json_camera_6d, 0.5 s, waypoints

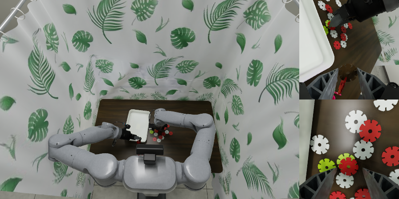R 57 244 1372, -6 52 85, 99 -4 9, 41. L -76 284 1238, 81 32 48, 52 -5 -85, 31. Camera 1320, -1 -52 -85
{"right": {"position": [0.057, 0.244, 1.372], "rotation": [-0.081, -0.855, 0.513, 0.995, -0.039, 0.092], "gripper": 0.041}, "left": {"position": [-0.076, 0.284, 1.238], "rotation": [0.251, -0.946, 0.205, 0.523, -0.046, -0.851], "gripper": 0.031}}

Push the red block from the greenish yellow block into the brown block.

{"right": {"position": [0.056, 0.249, 1.379], "rotation": [-0.080, -0.854, 0.514, 0.995, -0.037, 0.093], "gripper": 0.039}, "left": {"position": [-0.076, 0.284, 1.238], "rotation": [0.250, -0.946, 0.208, 0.524, -0.048, -0.851], "gripper": 0.024}}
